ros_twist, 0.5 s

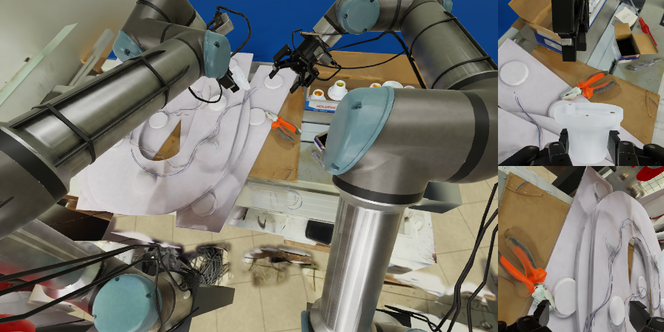R 671 40 173, -34 61 -71, -6 74 67, 88. L 597 174 242, 11 -38 -92, -91 -42 6, 46. Camera 78 -7 752, 44 15 -89, 17 -98 -8

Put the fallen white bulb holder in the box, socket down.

right_twist: {linear: {x: -0.047, y: 0.091, z: 0.096}, angular: {x: 0.24, y: 0.53, z: -0.29}}
right_gripper: {position: 0.087}
left_twist: {linear: {x: 0.000, y: 0.000, z: 0.000}, angular: {x: 0.00, y: 0.00, z: 0.00}}
left_gripper: {position: 0.006}
